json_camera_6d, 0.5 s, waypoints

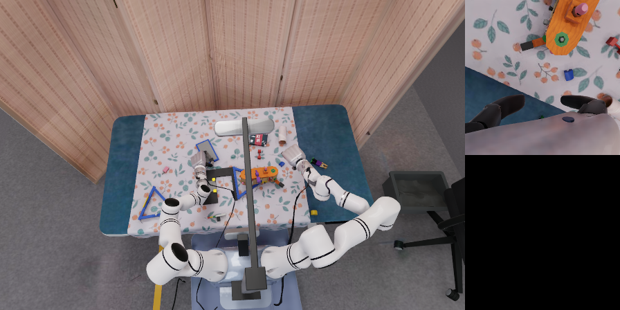R 275 38 1300, 2 45 89, -50 -77 40, 43, tips -9 93 126, -21 128 150, -26 82 95, -39 82 75, -56 86 66. L -116 28 1497, 75 -7 66, -44 -79 42, 17, tips 14 95 112, 38 119 138, 39 81 90, 54 82 79, 65 87 60. Camera 1359, -2 -46 -89
{"right": {"position": [0.275, 0.038, 1.300], "rotation": [-0.867, 0.452, -0.210, -0.498, -0.769, 0.401], "gripper": 0.043, "thumb": [-0.009, 0.093, 0.126], "index": [-0.021, 0.128, 0.150], "middle": [-0.026, 0.082, 0.095], "ring": [-0.039, 0.082, 0.075], "little": [-0.056, 0.086, 0.066]}, "left": {"position": [-0.116, 0.028, 1.497], "rotation": [-0.495, 0.607, 0.622, -0.441, -0.792, 0.421], "gripper": 0.017, "thumb": [0.014, 0.095, 0.112], "index": [0.038, 0.119, 0.138], "middle": [0.039, 0.081, 0.090], "ring": [0.054, 0.082, 0.079], "little": [0.065, 0.087, 0.060]}}

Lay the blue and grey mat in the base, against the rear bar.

{"right": {"position": [0.275, 0.038, 1.301], "rotation": [-0.867, 0.452, -0.209, -0.498, -0.769, 0.400], "gripper": 0.050, "thumb": [-0.009, 0.094, 0.125], "index": [-0.021, 0.127, 0.150], "middle": [-0.026, 0.082, 0.095], "ring": [-0.039, 0.082, 0.075], "little": [-0.056, 0.086, 0.066]}, "left": {"position": [-0.117, 0.017, 1.474], "rotation": [-0.504, 0.602, 0.619, -0.433, -0.796, 0.422], "gripper": 0.000, "thumb": [0.014, 0.095, 0.112], "index": [0.038, 0.119, 0.138], "middle": [0.039, 0.081, 0.090], "ring": [0.054, 0.082, 0.079], "little": [0.065, 0.087, 0.060]}}
